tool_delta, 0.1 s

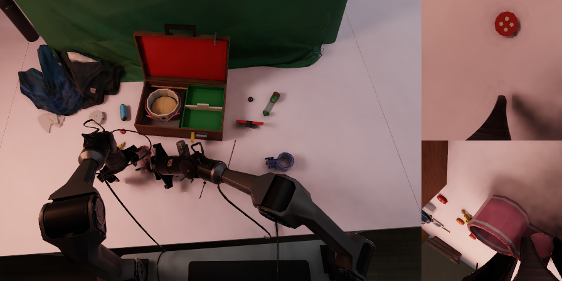R -217 875 310, -70 68 22, 24 51 -83, 22. L -303 870 294, -1 100 -1, 68 1 73, 65. Camera 903, -2 91 42, 100 2 0

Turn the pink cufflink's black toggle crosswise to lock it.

R500500500500500500490 L496499505500500500501
